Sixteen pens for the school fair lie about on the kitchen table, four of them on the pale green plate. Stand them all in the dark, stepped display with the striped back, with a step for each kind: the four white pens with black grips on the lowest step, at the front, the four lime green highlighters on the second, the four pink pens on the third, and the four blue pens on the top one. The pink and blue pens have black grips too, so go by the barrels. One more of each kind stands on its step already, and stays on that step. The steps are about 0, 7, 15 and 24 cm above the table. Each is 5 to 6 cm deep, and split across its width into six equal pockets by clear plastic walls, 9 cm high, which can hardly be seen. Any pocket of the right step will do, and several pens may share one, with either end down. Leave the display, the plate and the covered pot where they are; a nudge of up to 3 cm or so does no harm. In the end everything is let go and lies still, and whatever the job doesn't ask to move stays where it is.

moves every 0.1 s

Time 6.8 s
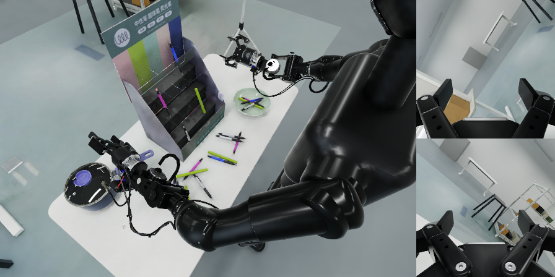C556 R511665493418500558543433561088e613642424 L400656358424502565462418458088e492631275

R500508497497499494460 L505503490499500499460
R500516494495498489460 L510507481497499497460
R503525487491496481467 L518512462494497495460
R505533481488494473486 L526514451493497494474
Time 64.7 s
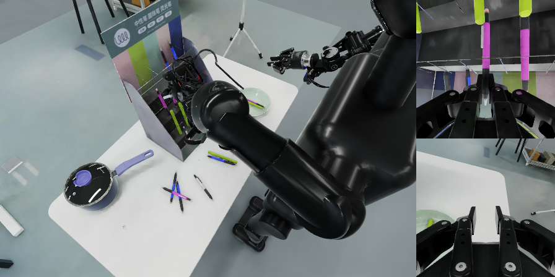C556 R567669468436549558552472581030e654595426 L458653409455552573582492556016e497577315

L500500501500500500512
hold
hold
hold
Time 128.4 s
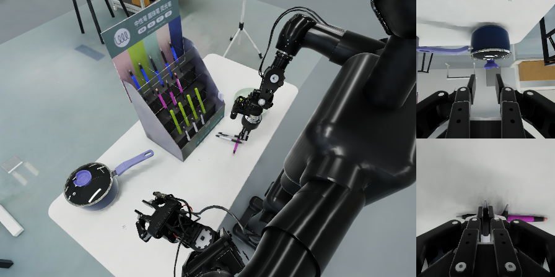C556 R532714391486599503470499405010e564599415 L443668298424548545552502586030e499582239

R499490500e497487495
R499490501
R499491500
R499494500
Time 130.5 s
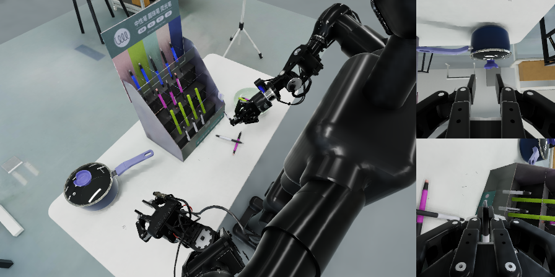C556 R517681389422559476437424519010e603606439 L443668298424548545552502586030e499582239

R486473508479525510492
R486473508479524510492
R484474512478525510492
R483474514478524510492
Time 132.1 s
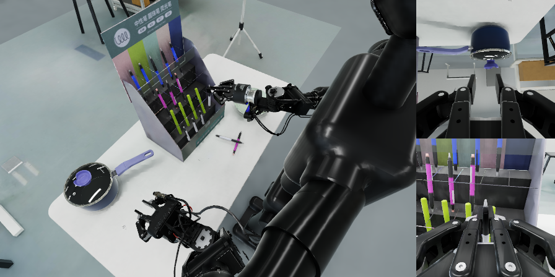C556 R494664414414526543545499589010e609659398 L443668298424548545552502586030e499582239

R503554499496501494492e508507481
R503553499494501493492
R502542500496500494492
R502534500497500495492
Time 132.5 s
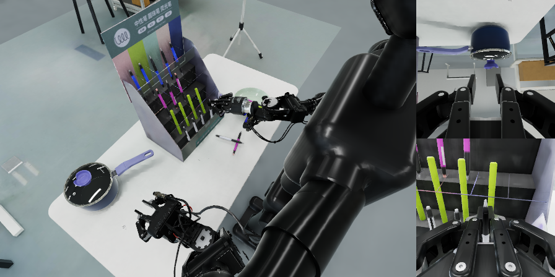C556 R495683414417536542545501589010e610660393 L443668298424548545552502586030e499582239

R501524499497500496492
R500518498498500497492
R500508499
R500502499
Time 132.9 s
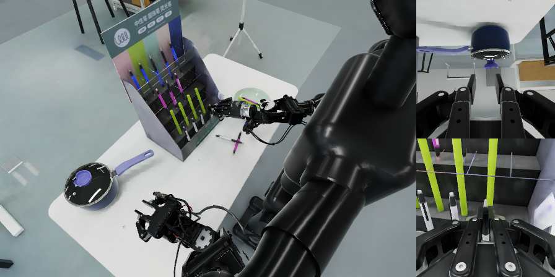C556 R496690414418540541546501589010e610660393 L443668298424548545552502586030e499582239

hold
hold
R499499499500500500515
R499499499500500500515
R500500500500500500511
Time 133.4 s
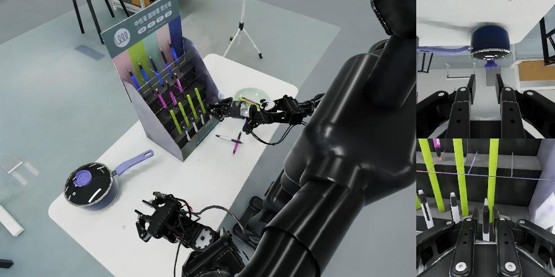C556 R495690413418540541546501589022e610660393 L443668298424548545552502586030e499582239

R500500500
hold
hold
hold
R508491496
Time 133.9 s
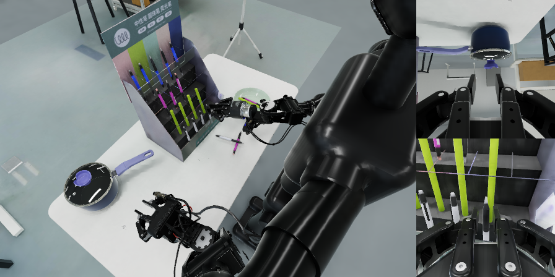C556 R496689413418540541546501589023e611660393 L443668298424548545552502586030e499582239

R517482492
R516487489508489498500
R512495489516478495500
R512503490521474493500
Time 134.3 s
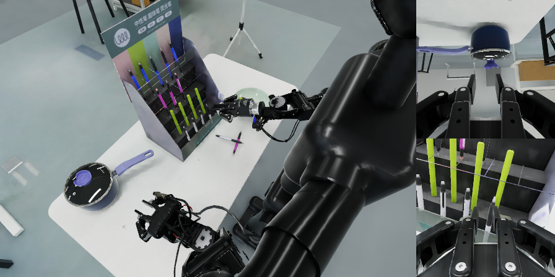C556 R501685408413539529526486596023e618657401 L443668298424548545552502586030e499582239

R510504489521474493500e515481537
R510508488521474492500e510479535
R510509489520474493500
R510511489520474493500
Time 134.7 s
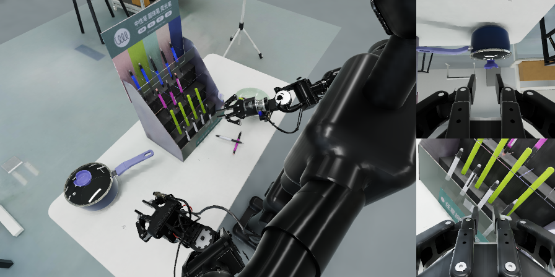C556 R505687402410543506485457589023e622648416 L443668298424548545552502586030e499582239

R510512490521474492500
R510513490521474492500
R510513491520474492500
R511513492520474492500
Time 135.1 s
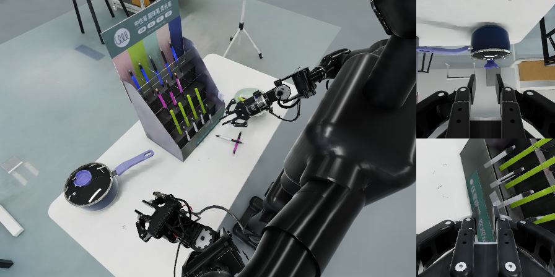C556 R509693397417555486449438559023e618638427 L443668298424548545552502586030e499582239

R511512493521474492500
R512512492520474492500
R511511492520474492500
R512511493520474492500
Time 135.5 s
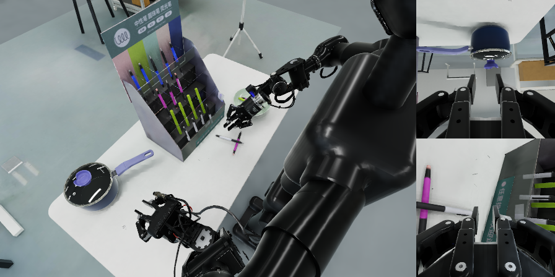C556 R515698393433570475426435514023e610629433 L443668298424548545552502586030e499582239

R512510493520474492500
R512510492520474491500
R512509492519473492500
R512509492519473492500e462474499
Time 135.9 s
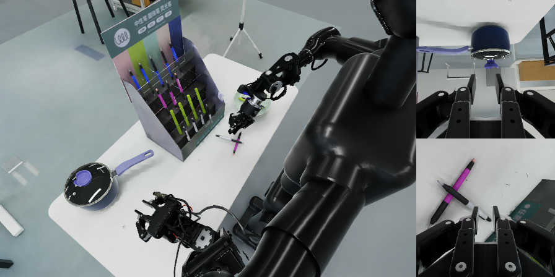C556 R520702390454585475422448466023e598621434 L443668298424548545552502586030e499582239

R512510494520474492500e458472496
R512508495520473492500
R512509495520473492500
R510509494520473492500
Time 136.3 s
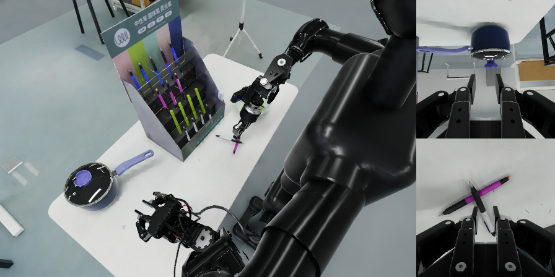C556 R525706387473595487438472426023e582612430 L443668298424548545552502586030e499582239

R510510495520473492500e448466468
R506507499516479494500
R503505501512485496500
R501503501506492499500
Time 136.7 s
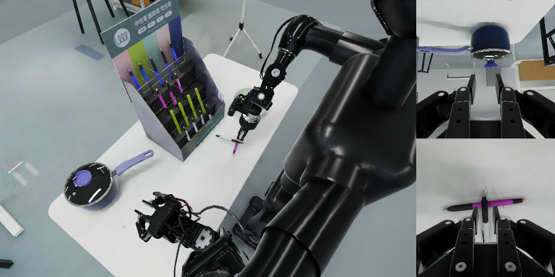C556 R528709386482598500459493409023e568604420 L443668298424548545552502586030e499582239

R500500500502497500500
hold
hold
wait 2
R501504499
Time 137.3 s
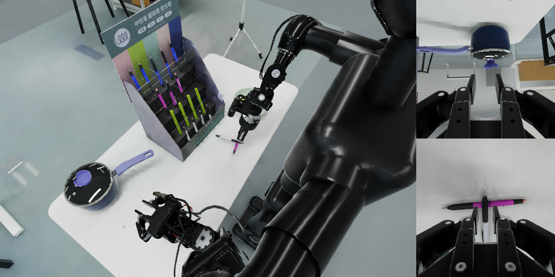C556 R528709386482598501461494408023e567603419 L443668298424548545552502586030e499582239

R501508498
R501508499
R501507500e490492489
R500507500e488489487
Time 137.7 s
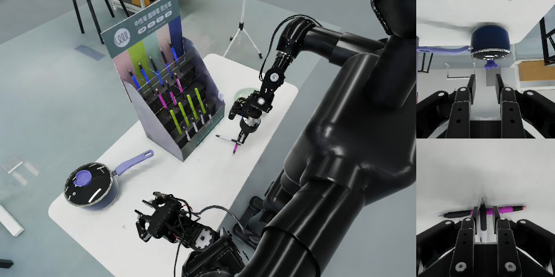C556 R528713385483598500460493409023e565603417 L443668298424548545552502586030e499582239

R499506503
R499506501
R500506500
R500505499e493496491
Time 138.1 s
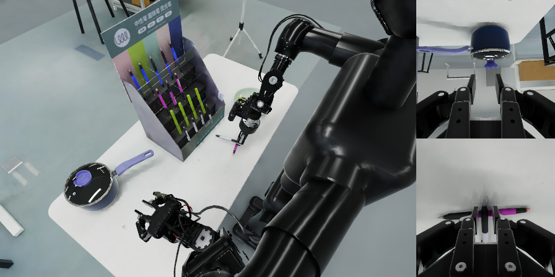C556 R528714385482598501461494408023e564603415 L443668298424548545552502586030e499582239

R500503500500500500478e494494492
R498500502501500500478
R499500501500501500489
R499500500500500500493
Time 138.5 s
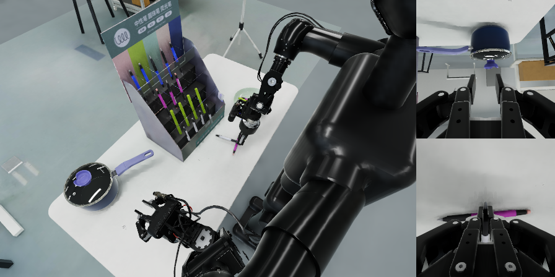C556 R528715385483598501460494409009e562602413 L443668298424548545552502586030e499582239

R499500500500500500493
R500500500500500500493
R500496500
R499493501
R499491501
R499490501
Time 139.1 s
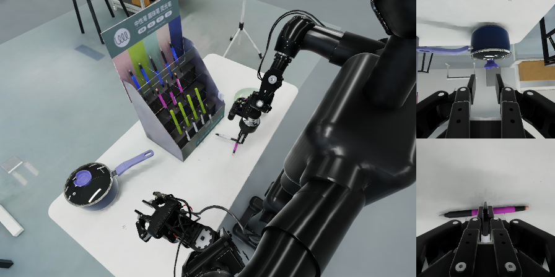C556 R528713385483598501460494408009e562600413 L443668298424548545552502586030e499582239

R499490501e497486496
R499491501e497485494
R499495502
hold
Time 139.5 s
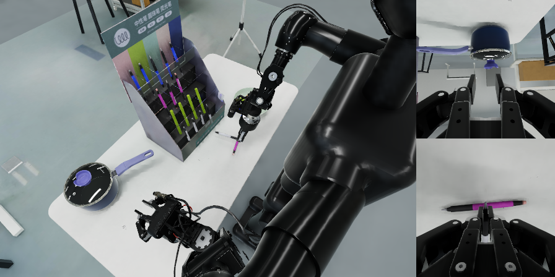C556 R528710386483598501460494408009e562596413 L443668298424548545552502586030e499582239

hold
hold
R500495499495506501493
R498491498491511502493
R494484500485519505493
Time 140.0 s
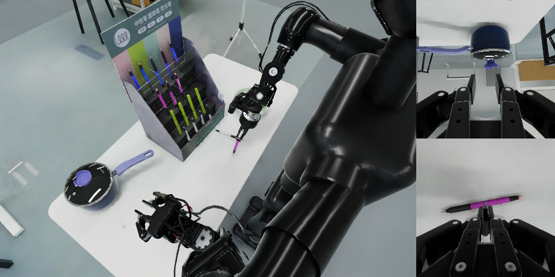C556 R527707385480598494450484415009e566595417 L443668298424548545552502586030e499582239

R493479498479525506493
R492477500478527506493
R491476500478526507493e534500528
R490475501478526507493
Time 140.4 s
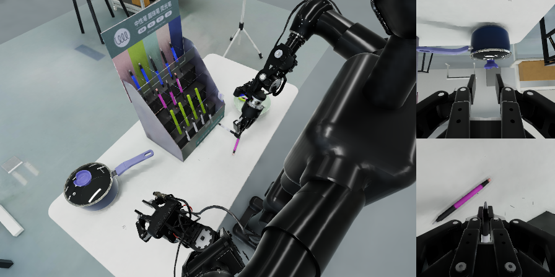C556 R524697384464589473427455449009e579594429 L443668298424548545552502586030e499582239

R490474503479526507493
R488473504479526507493
R488473504479526507493
R487472507479527508493
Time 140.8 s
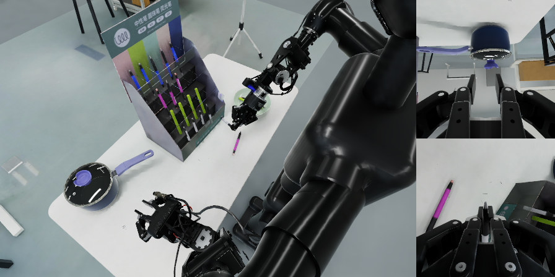C556 R518686386443574465422438497009e593597436 L443668298424548545552502586030e499582239

R488471508479527508493
R488471510479526507493
R487471510478525507493
R486471513478526508493
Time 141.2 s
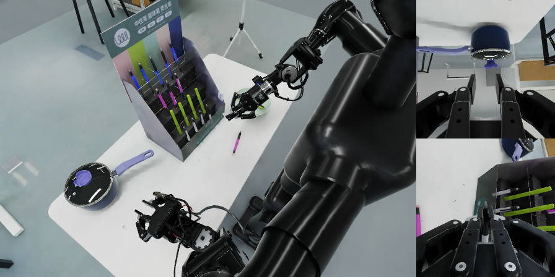C556 R513674389422555471438436546009e604603439 L443668298424548545552502586030e499582239

R486471514479526508493
R485474517479525507493
R483475519478525507493e511525498
R480479522478525508493e507530495
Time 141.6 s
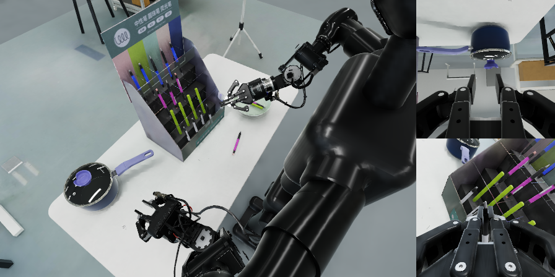C556 R506663397409539489470452582009e609611439 L443668298424548545552502586030e499582239

R479483523478525509493
R479487524478525508493
R480489524478525508493
R484494519481522507493e507564470
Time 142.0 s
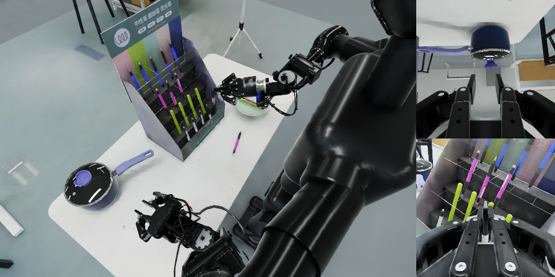C556 R497657407405527513507478597009e607625433 L443668298424548545552502586030e499582239

R488500515482520506493
R495506512483516504493
R498507507487512502493
R499520503494507500493e506530466
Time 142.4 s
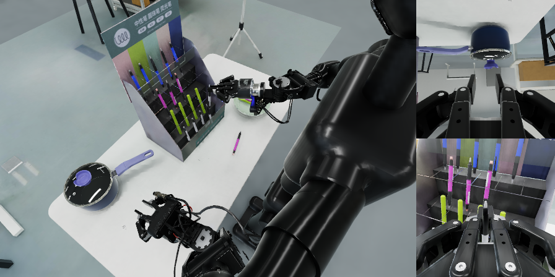C556 R494658411407526527528497596009e610647418 L443668298424548545552502586030e499582239

R500536498496502499493e508521473
R501548497496501496493
R501550499497501495493
R500542497497500496493
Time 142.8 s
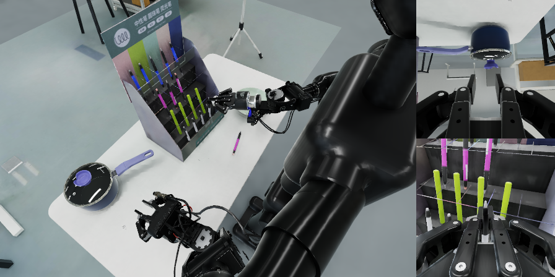C556 R494676410409531527529501596009e612653410 L443668298424548545552502586030e499582239

R501535498498500496493e503511481
R500524498e503511481
R501520500498501498493
R500510500
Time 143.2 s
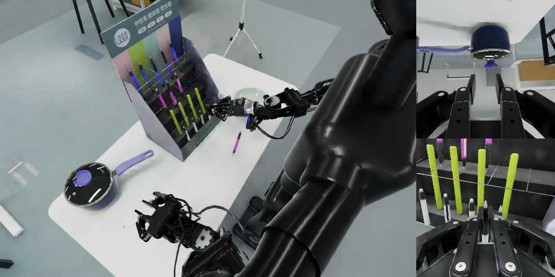C556 R494685409410534527529502596009e613656405 L443668298424548545552502586030e499582239

R500503501
hold
hold
R501500501500500500516
R501500501500500500516
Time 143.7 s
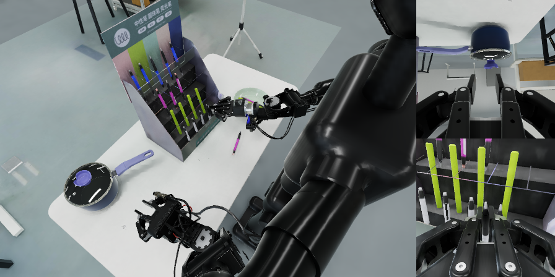C556 R494686409410535527529502596016e613656405 L443668298424548545552502586030e499582239

R500500501500500500512
hold
hold
hold
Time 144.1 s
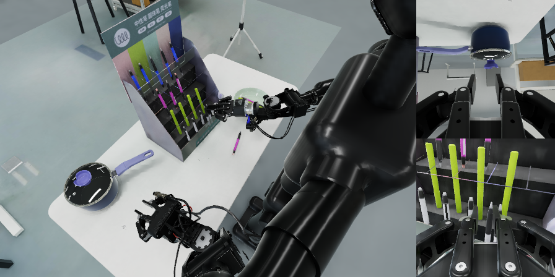C556 R494686409410535527529502596023e613656405 L443668298424548545552502586030e499582239

hold
R508492498
R516484495
R520492491503490495500
